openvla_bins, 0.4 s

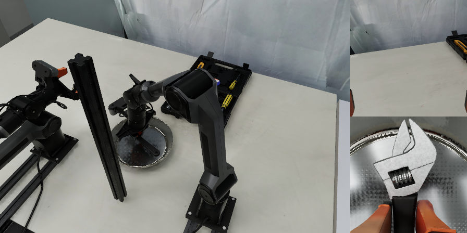R -140 66 953, -13 58 80, 69 -53 50, 22. L -344 -134 909, 51 -49 71, 84 45 -30, 100. Camera 797, 2 -67 -74

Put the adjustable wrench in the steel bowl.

128 134 135 125 129 126 0 128 128 128 128 128 128 255
